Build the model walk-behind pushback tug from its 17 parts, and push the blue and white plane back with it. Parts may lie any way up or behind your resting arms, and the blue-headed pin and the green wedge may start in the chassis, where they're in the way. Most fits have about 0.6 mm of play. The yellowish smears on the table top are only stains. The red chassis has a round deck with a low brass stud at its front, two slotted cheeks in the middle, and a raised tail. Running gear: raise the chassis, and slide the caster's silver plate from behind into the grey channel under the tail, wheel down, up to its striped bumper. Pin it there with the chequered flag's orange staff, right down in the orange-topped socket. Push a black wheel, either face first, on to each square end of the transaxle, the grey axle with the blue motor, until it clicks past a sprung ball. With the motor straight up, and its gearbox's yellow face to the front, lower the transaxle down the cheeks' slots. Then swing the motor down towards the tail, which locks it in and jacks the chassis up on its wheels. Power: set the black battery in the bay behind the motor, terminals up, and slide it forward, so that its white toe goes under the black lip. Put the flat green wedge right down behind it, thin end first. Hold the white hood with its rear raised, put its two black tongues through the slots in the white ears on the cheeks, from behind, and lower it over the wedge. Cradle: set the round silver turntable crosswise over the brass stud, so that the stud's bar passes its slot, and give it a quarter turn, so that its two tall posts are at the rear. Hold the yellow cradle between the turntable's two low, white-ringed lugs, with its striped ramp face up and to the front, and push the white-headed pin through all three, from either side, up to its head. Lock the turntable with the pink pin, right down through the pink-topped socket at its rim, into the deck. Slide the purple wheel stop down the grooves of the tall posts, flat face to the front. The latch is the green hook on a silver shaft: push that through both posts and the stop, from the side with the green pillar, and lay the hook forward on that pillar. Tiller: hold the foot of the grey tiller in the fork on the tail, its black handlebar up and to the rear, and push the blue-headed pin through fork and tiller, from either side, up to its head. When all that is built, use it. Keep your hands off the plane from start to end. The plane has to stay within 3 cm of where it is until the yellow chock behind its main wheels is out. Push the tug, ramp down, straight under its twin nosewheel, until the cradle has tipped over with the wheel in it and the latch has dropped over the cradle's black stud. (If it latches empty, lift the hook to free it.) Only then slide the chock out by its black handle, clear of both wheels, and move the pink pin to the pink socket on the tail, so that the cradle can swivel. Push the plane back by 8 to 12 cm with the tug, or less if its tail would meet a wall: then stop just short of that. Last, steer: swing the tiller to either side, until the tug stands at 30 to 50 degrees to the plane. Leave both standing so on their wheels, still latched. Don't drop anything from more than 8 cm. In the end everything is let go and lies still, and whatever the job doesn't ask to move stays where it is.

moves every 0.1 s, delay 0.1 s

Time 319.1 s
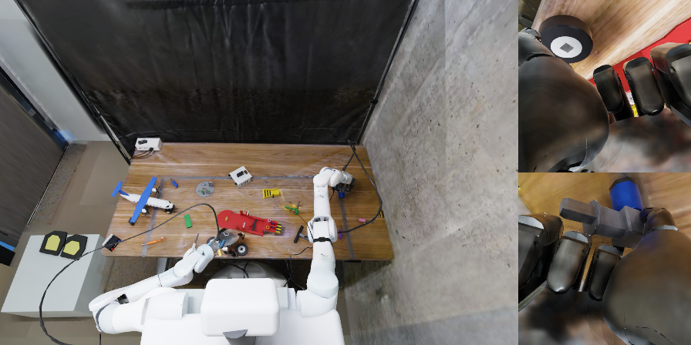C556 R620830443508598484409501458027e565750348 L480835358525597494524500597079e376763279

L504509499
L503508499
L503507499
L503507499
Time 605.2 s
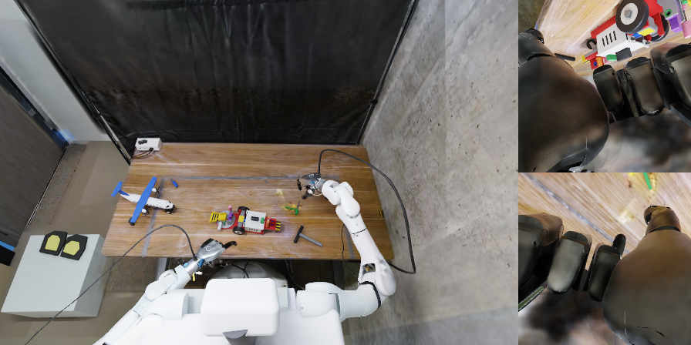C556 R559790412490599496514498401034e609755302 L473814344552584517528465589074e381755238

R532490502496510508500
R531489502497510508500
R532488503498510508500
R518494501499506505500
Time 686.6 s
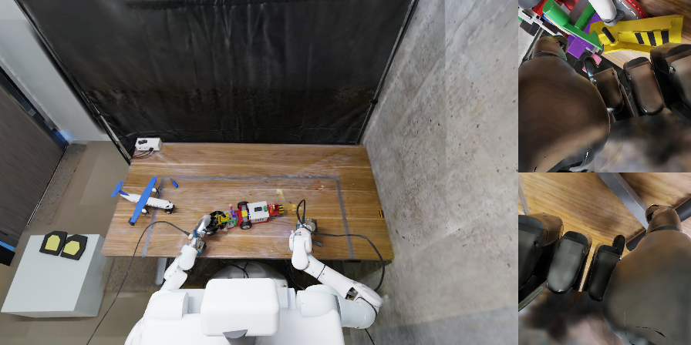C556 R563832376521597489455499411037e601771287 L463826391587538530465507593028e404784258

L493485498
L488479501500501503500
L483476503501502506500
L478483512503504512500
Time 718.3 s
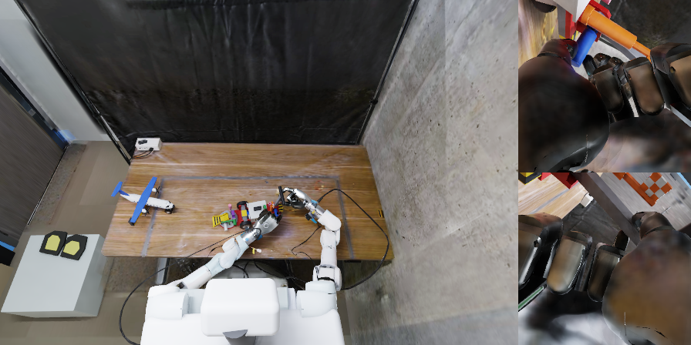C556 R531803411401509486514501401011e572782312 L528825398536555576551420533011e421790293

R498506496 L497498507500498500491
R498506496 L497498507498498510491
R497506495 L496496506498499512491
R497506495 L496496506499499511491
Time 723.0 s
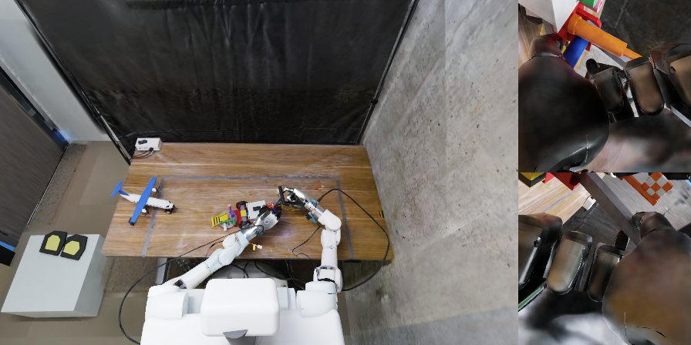C556 R531804411401509485515497401011e573782310 L526824402528559576557426536037e420789295

R498505498
R498505498
R498505498 L501499496
R498505498 L501498493
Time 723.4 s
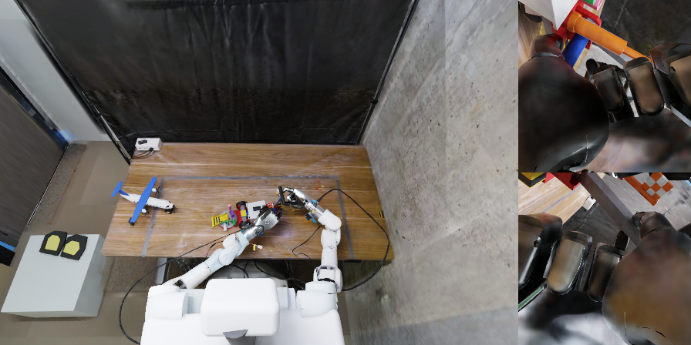C556 R531804411402509485515497401011e573782310 L527823401528559576557426536037e420789294

R498505498 L501497487
R498505498 L501497483
R498505498 L497487483499499500500
R498505498 L493479485499497499500
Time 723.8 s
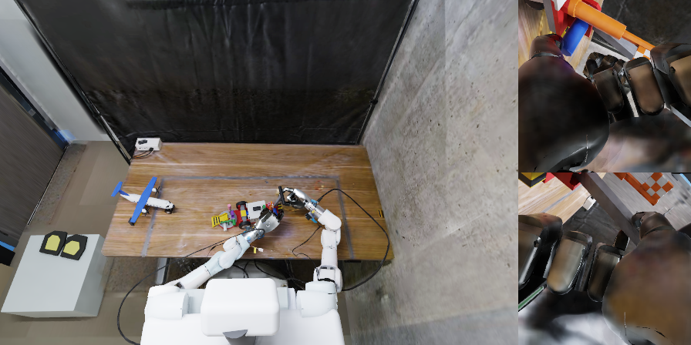C556 R531804411402509485515497401011e573782310 L527821397528559576557426536037e418789292

R498505498 L482468505499494498500
R498505498 L474464524499491497500
R498505498 L468460536500490497500
R498505498 L469459536500490498500
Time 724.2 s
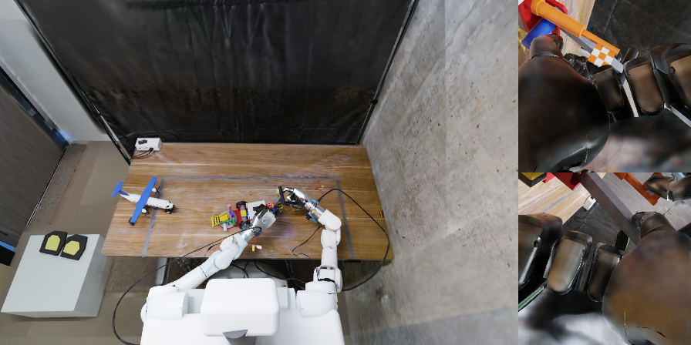C556 R531804411402509485515497401011e573782310 L521810400523560577551426543037e414788289

R498505498 L468459536500490498500
R499504498 L467456539500489497500
R499504498 L468458537500490497500
R499504498 L470458536500490497500
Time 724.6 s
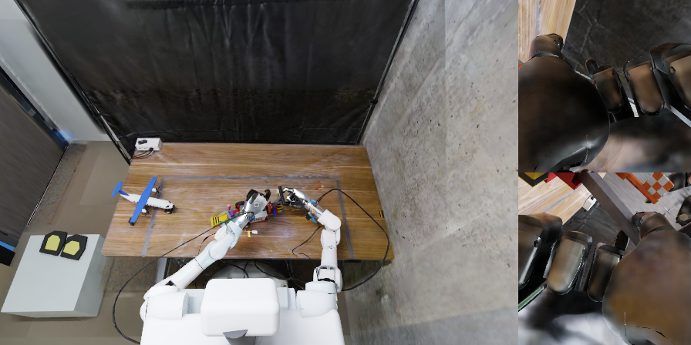C556 R530804411402509485515497401011e573782310 L509795413514561578542425551037e412787293

R499504499 L469457536500490497500
R499504499 L469456535499490497500
R499504499 L466455531497490497500
R499504499 L464454526496490496500
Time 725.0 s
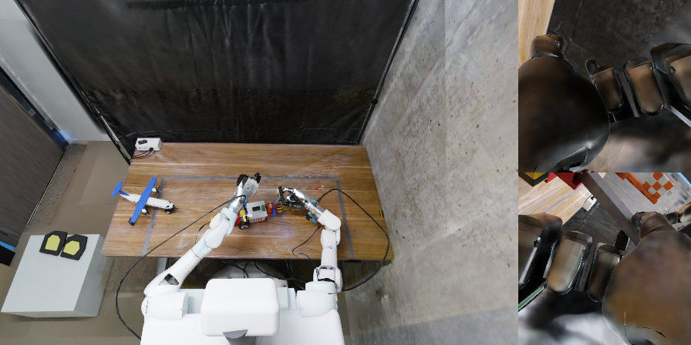C556 R530804411402509485515497401011e573782310 L496781426506563577532425558037e411785299

R499504499 L461453522495491496500
R499504498 L459453519494491495500
R499504498 L455452514492490495500
R499504498 L454453510490490496500
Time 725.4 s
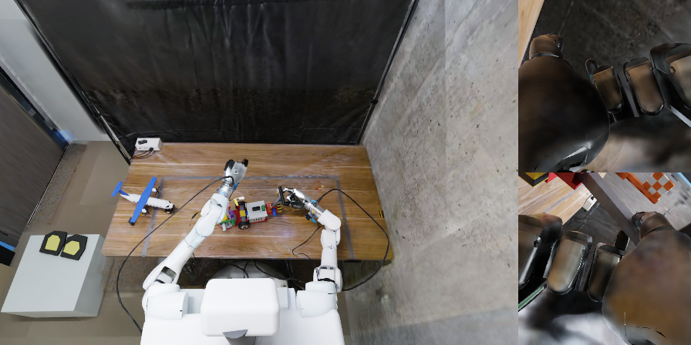C556 R530804411402509485515497401011e573782310 L481766433501571570519431570037e410782306

R499504499 L454454501488491496500
R499504499 L452454495487492496500
R499504499 L458462489488494498500e485478522
R499504498 L463469486489495499500
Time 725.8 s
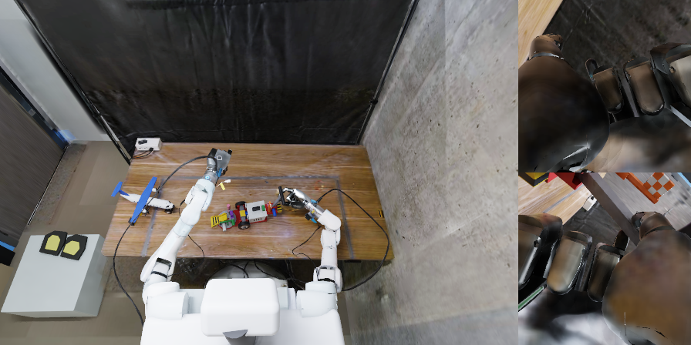C556 R530804411402509485515497401011e573782310 L465752431499584554507447584037e407776314

R499504498 L470477485490496500500
R499504499 L471481482490497500500
R499504499 L471486478488498501500
R499504499 L472487479489497501500e473472508
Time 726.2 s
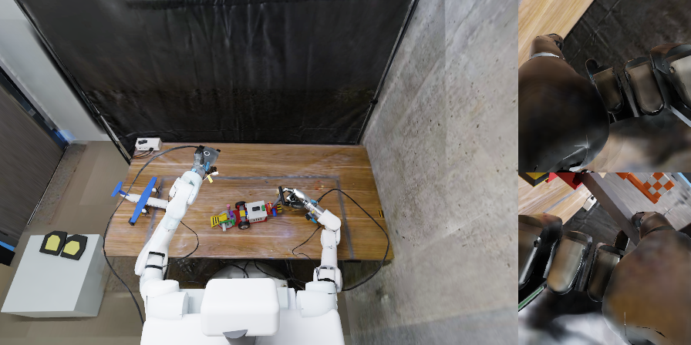C556 R530804411402509485515497401011e573782310 L454747422498593537503463593037e400768320

R499504498 L472488480490497501500e450455501
R499504498 L470492477489498502500
R499504498 L467495477489498503500
R499504498 L466496479489498502500e459453483
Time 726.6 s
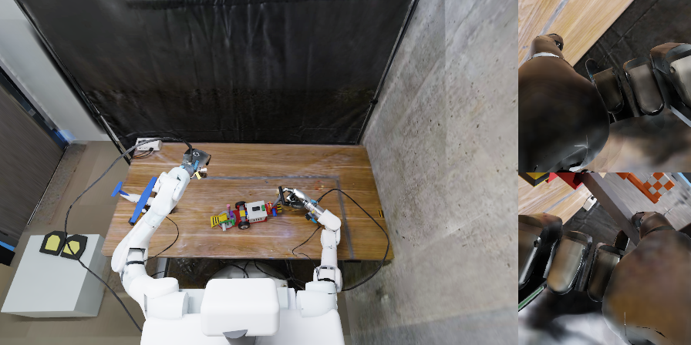C556 R531804411402509485515497401011e573782311 L445745412498598520502480598037e385753319

R499504498 L466498480488498501500e467459480
R499503499 L464498482489497500500
R499503499 L462502489490498497500
R499504498 L460508494490498494500e481481471
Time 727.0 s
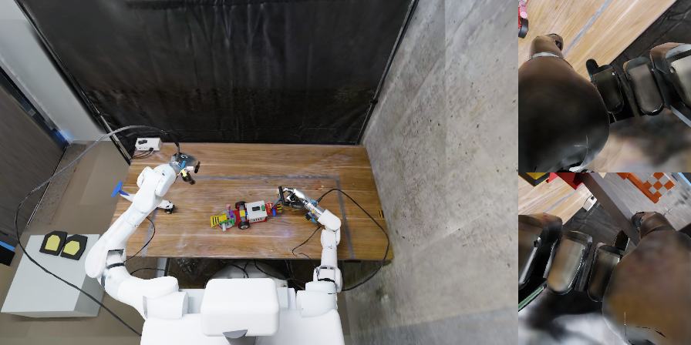C556 R531804411402509485515497401011e573782311 L434745403499600503502497600037e374739312

R499503498 L460512498490497493500e481479470
R499503498 L459516505494496494500
R499503499 L464521510497496492500
R500503499 L467526511496495491500
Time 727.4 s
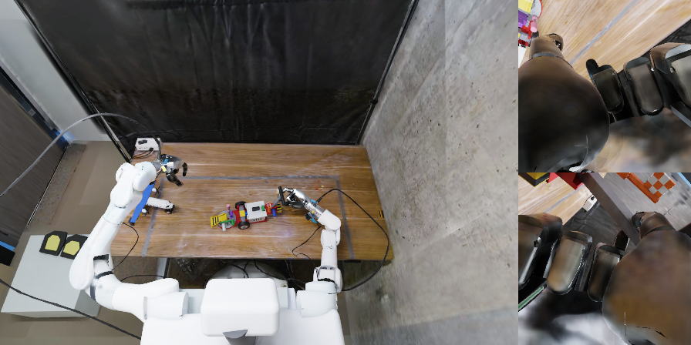C556 R530804411402509485515496401011e573782310 L421750403510599493501507600037e369734303

R500503499 L478518506497496495500e496498488
R500503499 L481519506499497495500e496499488
R500503499 L477524508500496496500
R500503499 L473532509498495495500
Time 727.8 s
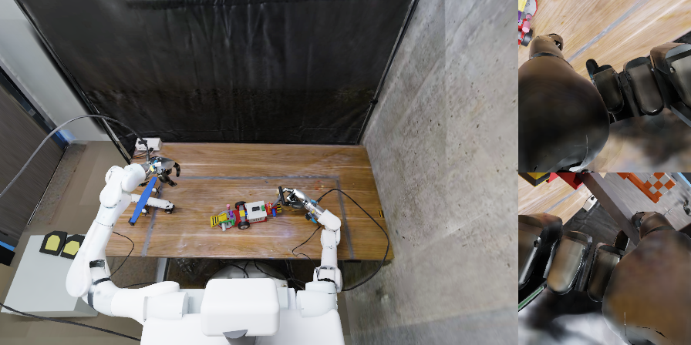C556 R530804411402509485515496401011e573782310 L412757407519598492497508600037e368736297

R499503499 L484521505498497496500
R499503499 L484521505499496496500
R500503499 L481524508501496496500
R500503499 L478530507500495496500
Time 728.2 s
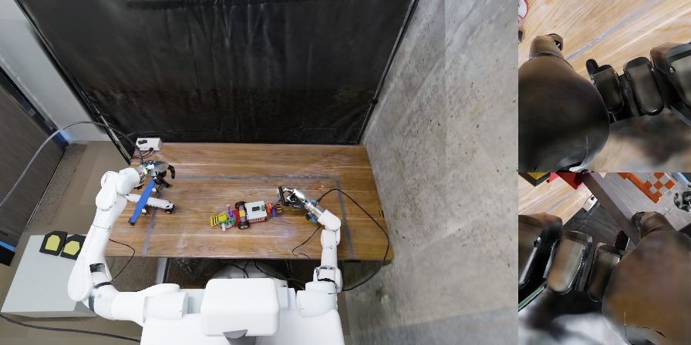C556 R530804411402509485515496401011e573782310 L405766410525597493492509599037e368740295

R499503499 L484522504499496497500
R499503499 L487517503499497497500
R499503499 L488515504500498497500e504512499
R499503499 L488515504500497498500e504512499
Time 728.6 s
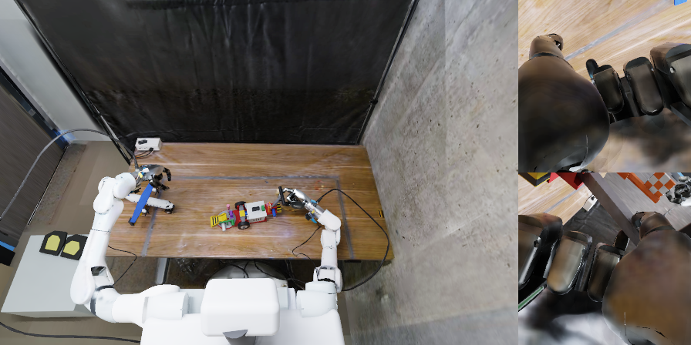C556 R530804411402509485515496401011e573782310 L399774411529595494488510599037e369744293

R499503499 L491512503500498498500
R499503499 L493509503500498498500
R499503499 L493507502
R500503499 L495507502500499499500
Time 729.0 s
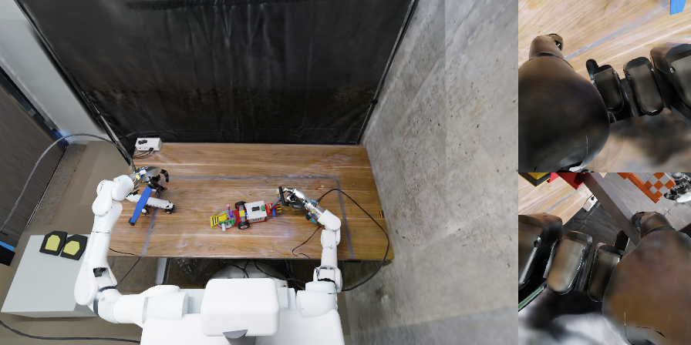C556 R530804411402509485515496401011e573782310 L396778413532595495485510598037e370747293

R500503499 L495507502
R499503499 L495508501500499499500
R499503499 L495507501
R499503499 L496505500
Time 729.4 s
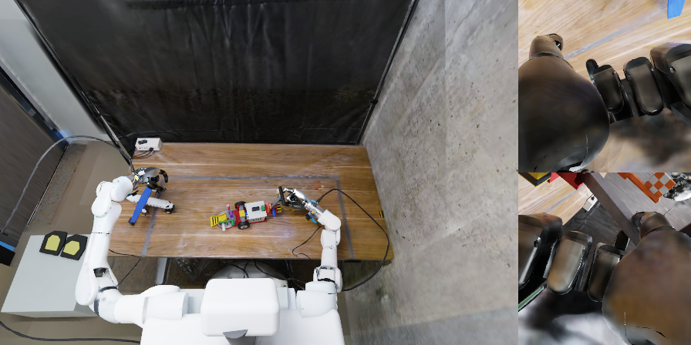C556 R530804411402509485515496401011e573782310 L394781413533594496485510598037e370747293

R499503499 L498502500
R499503499
R499503499
R499503499
R500503499
R500503499
R499503499
R499503499
R487502499
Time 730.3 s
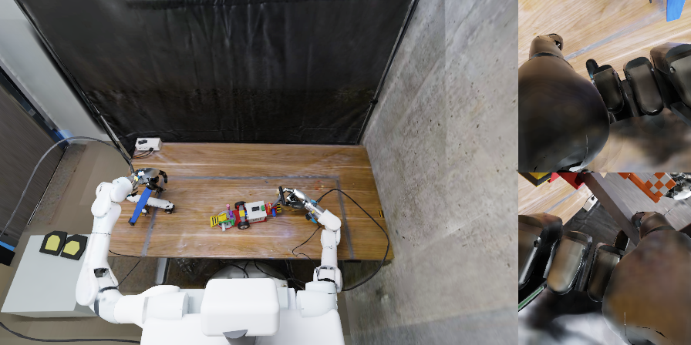C556 R531804411402509485515496401011e573783310 L393782413533594496484510598037e370748293

R475501498
R466501493
R465501490
R467501488500501500492
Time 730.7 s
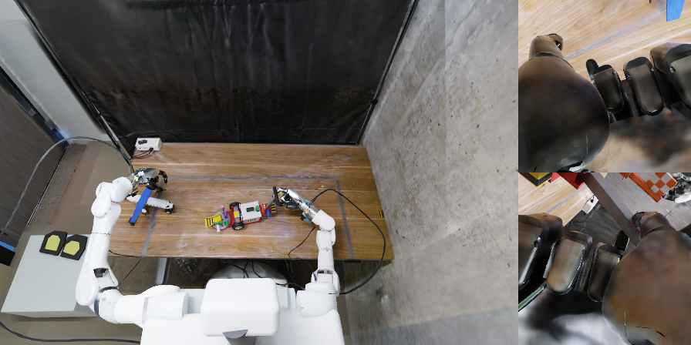C556 R522804410402510485515496401011e570785305 L393782413533594496484510598037e370748293

R467501487500503500492
R468501484500505501492
R468501482500506501492
R469501481500507501492
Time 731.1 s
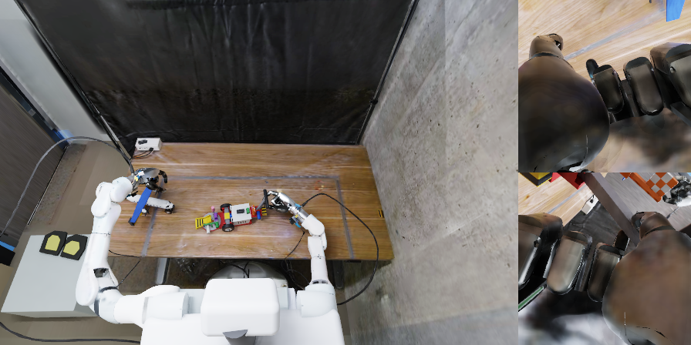C556 R510804405401510490509496401011e565790294 L393782413533594496484510598037e370748293

R470501480500507501492
R471501479500509501492
R471501479499510501492
R482500485499506501492
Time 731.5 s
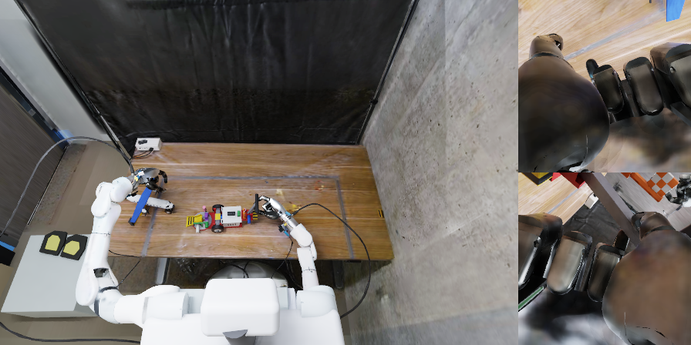C556 R498804399401510502498497400011e559793279 L393782413533594496484510598037e370748293

R484500487499506501492
R485500490500508501492
R482500486500507501492
R489500491499504501492
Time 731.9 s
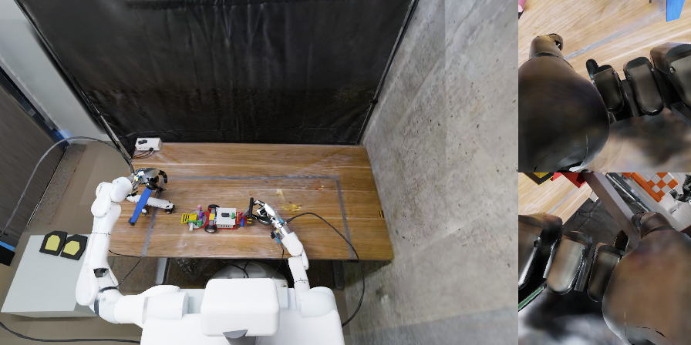C556 R492804394401510512488497401011e553793269 L393782413533594496484510598037e370748293

R492500494499503501492
R493500495500504501492
R491500494500504501492
R492500494500503501492
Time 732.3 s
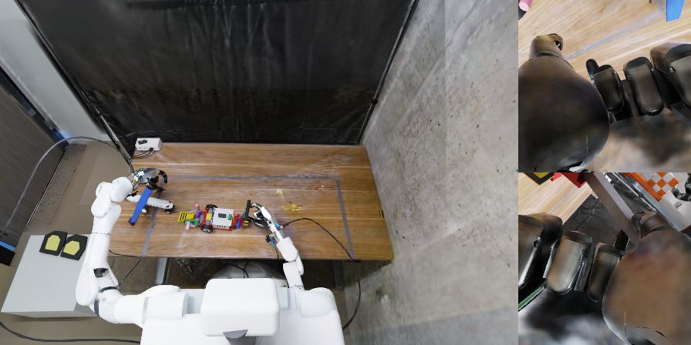C556 R488804391402510517483497402011e549793263 L393782413533594496484510598037e370748293

R493499495500503500492
R494499496499504500492
R494500496499504501492
R495500496
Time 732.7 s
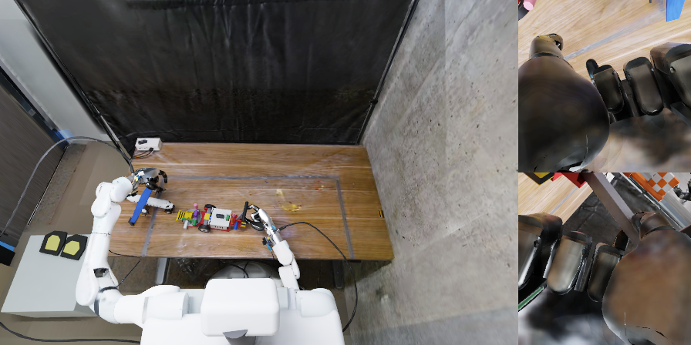C556 R485804390403510521478496402011e546792260 L393782413533594496484510598037e370748293

R497500498
hold
hold
hold
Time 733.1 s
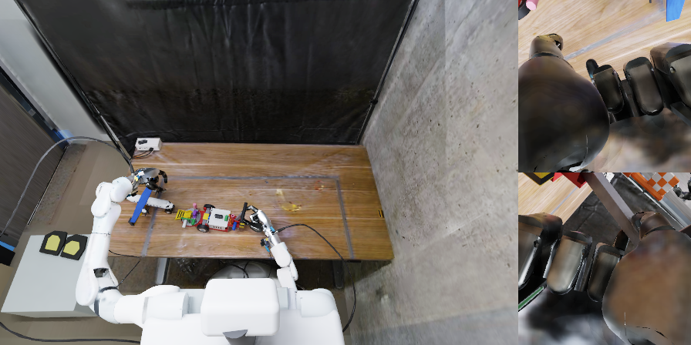C556 R484805389403509522477496403011e545792258 L393782413533594496484510598037e370748293

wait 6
Re515501501
Re530502503
Re538501506
R498499499e540500509
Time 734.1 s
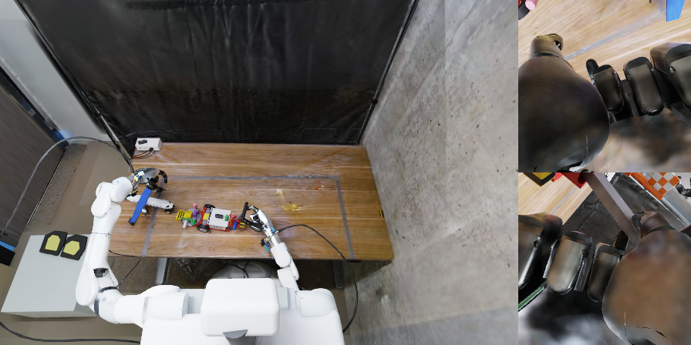C556 R485805389403509523476495403011e551792259 L393782413533594496484510598037e370748293

Re542498511
Re544496514
Re546494516
Re520497506
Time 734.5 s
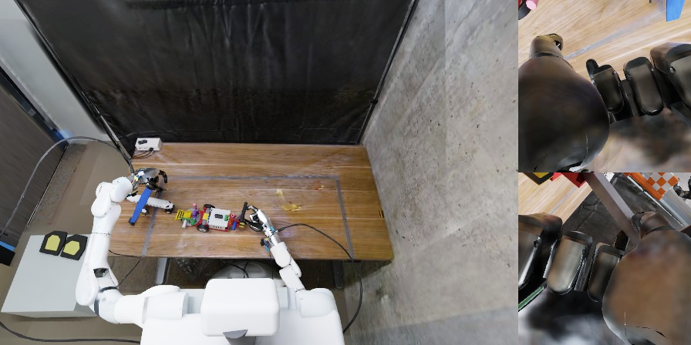C556 R484804389403509522477496403011e562792262 L393782413533594496484510598037e370748293

R501501499e520496507
R504501501e505499500
R502502500e517497506
R502501501e500500499
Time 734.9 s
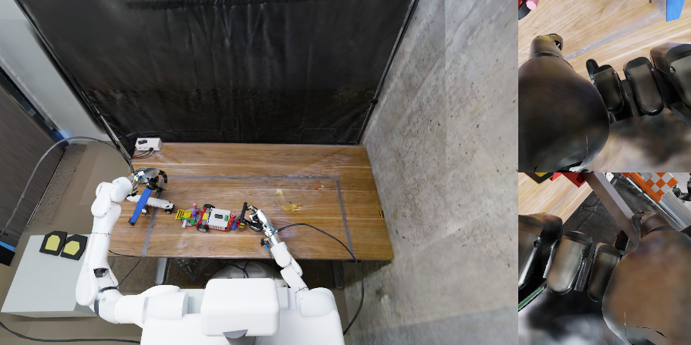C556 R484804389403509522477496403011e566791264 L393782413533594496484510598037e370748293

Re510498504
Re496501497
Re508498503
Re494501497
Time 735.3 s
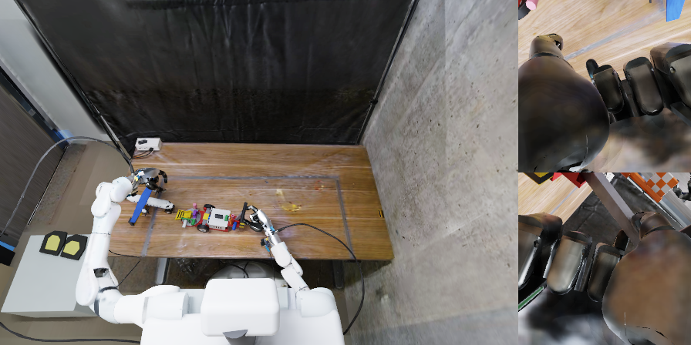C556 R484804389403509522477496403011e568791264 L393782413533594496484510598037e370748293

Re507499503
Re494501496
Re506499503
Re493501496
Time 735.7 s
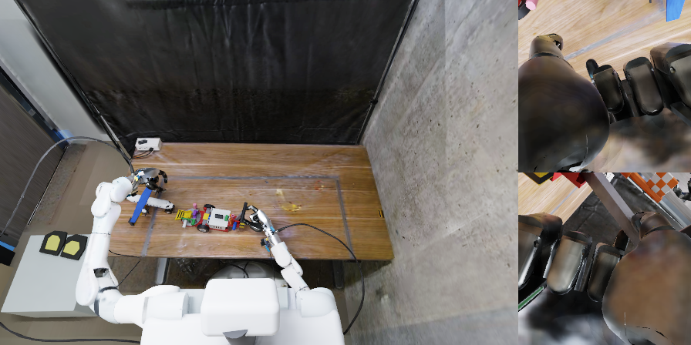C556 R484804389403509522477496403011e568791264 L393782413533594496484510598037e370748293

Re507499503
Re494501497
Re507499503
Re493501496
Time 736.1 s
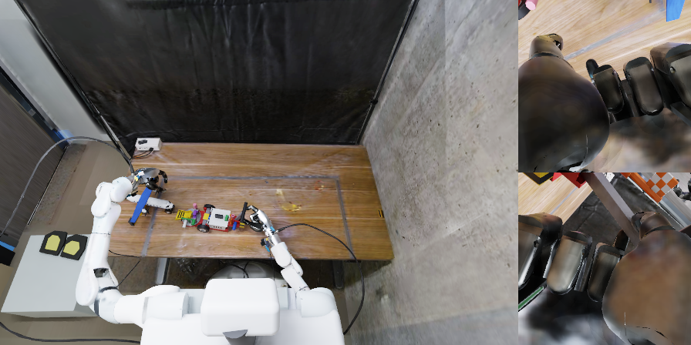C556 R484804389403509522477496403011e568791264 L393782413533594496484510598037e370748293

Re506499503
Re494501497
Re507499503
Re494501497
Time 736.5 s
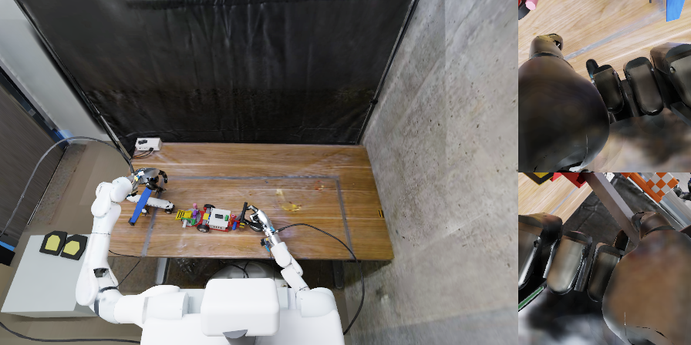C556 R484804389403509522477496403011e568791264 L393782413533594496484510598037e370748293

Re506499503
Re494501496
Re506499503
Re494501497
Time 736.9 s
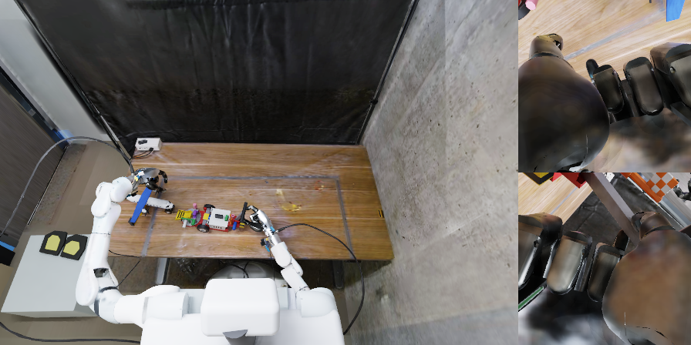C556 R484804389403509522477496403011e568791264 L393782413533594496484510598037e370748293

Re507499503
Re494501497
Re506499503
Re493501496
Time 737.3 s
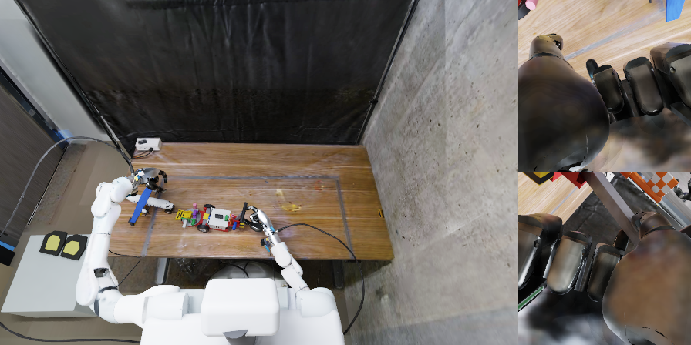C556 R484804389403509522477496403011e568791264 L393782413533594496484510598037e370748293

Re506499503
Re494501497
Re507499503
Re494501497
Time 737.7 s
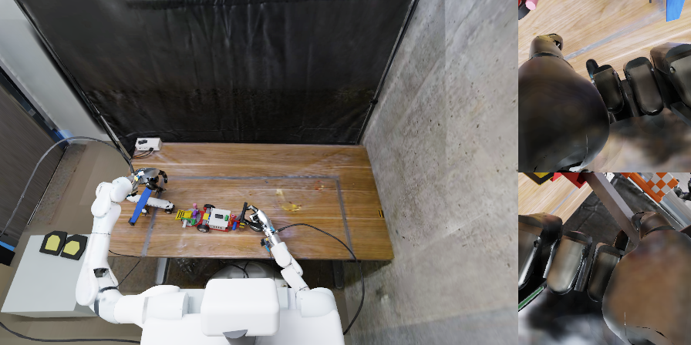C556 R484804389403509522477496403011e568791264 L393782413533594496484510598037e370748293

Re506499503
Re493501496
Re506499503
Re494501497
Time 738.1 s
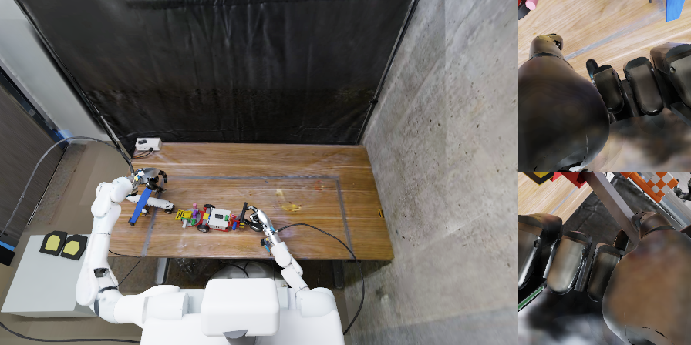C556 R484804389403509522477496403011e568791264 L393782413533594496484510598037e370748293

Re507499503
Re494501497
Re506499503
Re493501496
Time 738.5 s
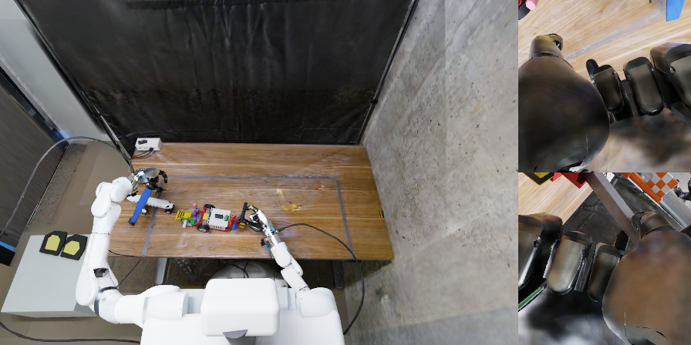C556 R484804389403509522477496403011e568791264 L393782413533594496484510598037e370748293

Re507499503
Re494501497
Re506499503
Re493501496
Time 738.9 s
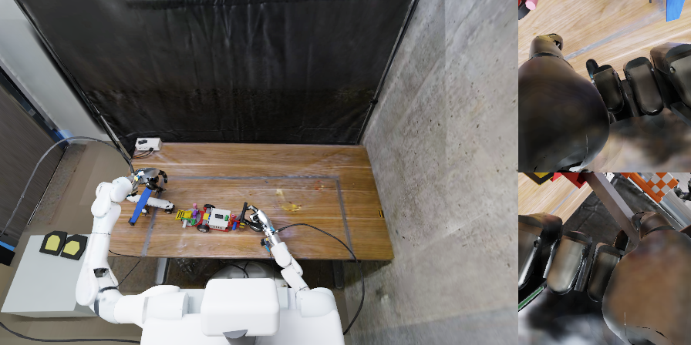C556 R484804389403509522477496403011e568791264 L393782413533594496484510598038e370748293

Re507499503
Re494501497
Re507499503
Re493501496
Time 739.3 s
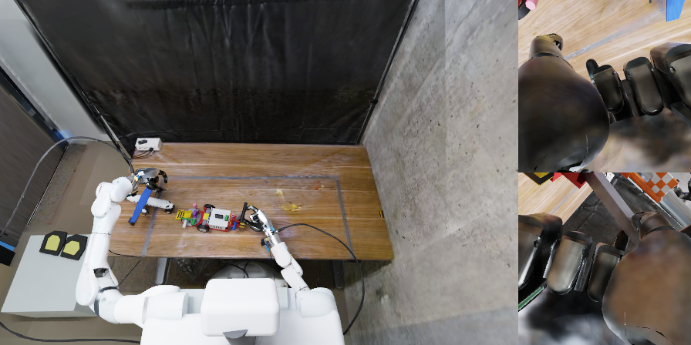C556 R484804389403509522477496403011e568791264 L393782413533594496484510598038e370748293

Re506499503
Re494501497
Re507499503
Re494501497
